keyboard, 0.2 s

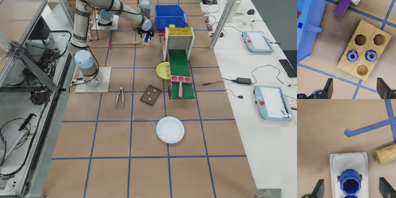R -29 958 1190, 0 100 -1, -96 0 29, 84. L -65 805 1511, 0 100 0, -94 0 -35, 71. Camera 998, 0 87 50, 100 1 0

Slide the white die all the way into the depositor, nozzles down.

R> r9
